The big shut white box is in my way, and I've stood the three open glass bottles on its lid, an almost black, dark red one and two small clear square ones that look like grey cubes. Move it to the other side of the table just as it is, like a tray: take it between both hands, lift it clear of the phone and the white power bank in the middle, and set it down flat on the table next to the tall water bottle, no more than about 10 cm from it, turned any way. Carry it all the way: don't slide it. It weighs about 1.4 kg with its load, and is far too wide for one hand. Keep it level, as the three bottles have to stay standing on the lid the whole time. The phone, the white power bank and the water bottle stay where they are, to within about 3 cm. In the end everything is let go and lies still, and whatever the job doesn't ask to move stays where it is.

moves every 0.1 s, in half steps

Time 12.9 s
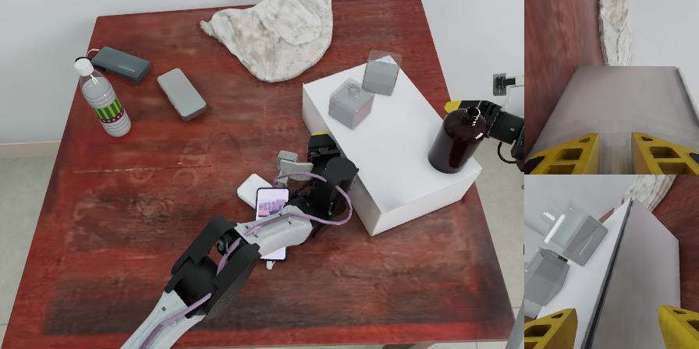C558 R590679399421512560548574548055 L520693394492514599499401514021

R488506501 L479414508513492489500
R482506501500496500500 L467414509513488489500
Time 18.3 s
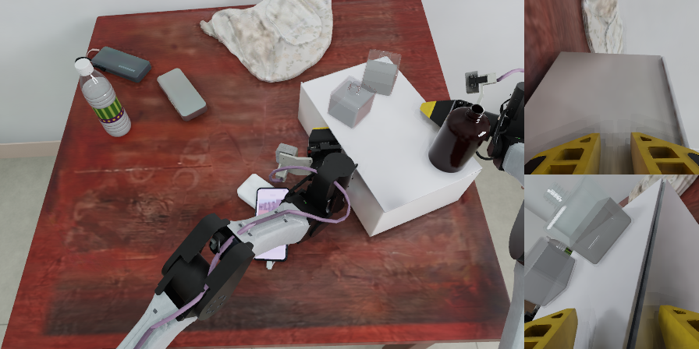C558 R577679400416511554543573553055 L520686392497512599500401512020

R383482441491456515500 L572498470501540490500
R383476441491456515500 L572494470503542488500
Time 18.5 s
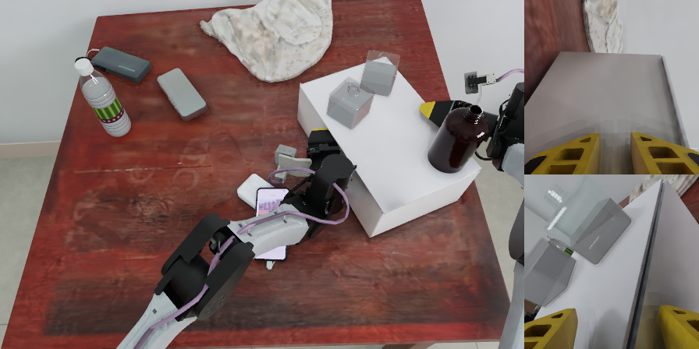C558 R576679399416511553543573553055 L520686392497512599499401512020

R383470441493456513500 L572492472503542484500
R385468443493456513500 L576488474505544482500
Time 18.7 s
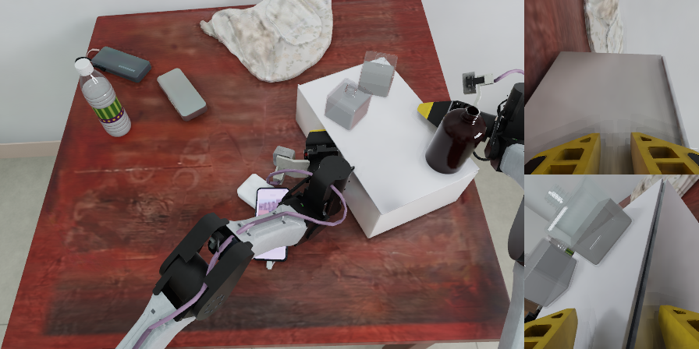C558 R575679399416511553543573553055 L519687391497512599499401512020

R387462443495458512500 L578486474505544482500
R387456443497458510500 L578482474505544482500
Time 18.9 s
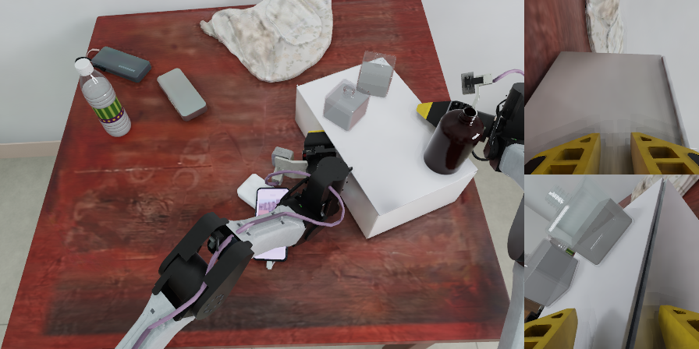C558 R575678399416511553542573553055 L518687391497512599498401512020

R389456445497458510500 L578480474503544484500
R391456449497460510500 L578478474503542486500
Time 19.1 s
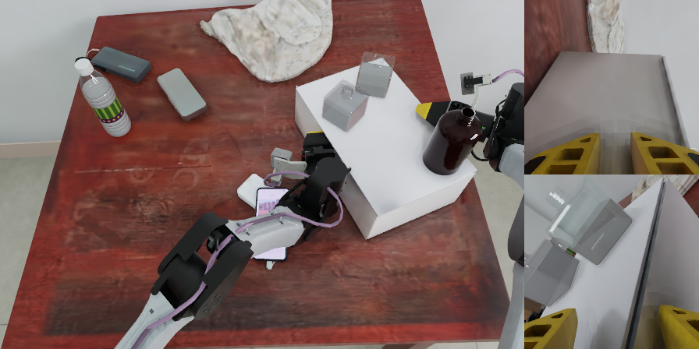C558 R574678399415511552542574553055 L518688391498512599497401512020

R393458448497460510500 L580478473503542486500
R395458448499460510500 L582478475505542486500
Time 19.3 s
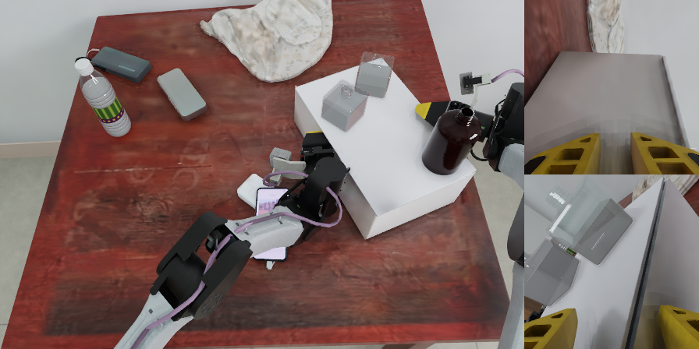C558 R574678399415511552542574553055 L517688391498512599497401512020

R396458450499460510500 L584478475505542486500
R396458450499460510500 L584478475505542486500
R396458450499460510500 L584478475505542486500
R396458450499460510500 L584478475505542486500
R396458450499460510500 L584478475505542486500
R396458450499460510500 L584478475505542486500
R397462448493462511500 L582468475507542483500
R397464448487464513500 L580460475509540481500
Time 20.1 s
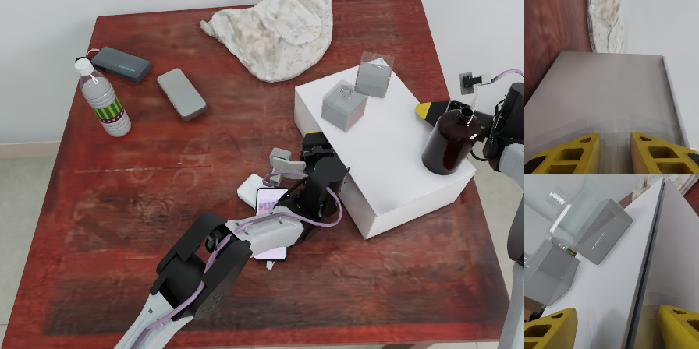C558 R574678398415511552542574552055 L517688391498512599497401512020

R397454446487466511500 L576454474510540481500
R395444446487466511500 L574448474510540481500
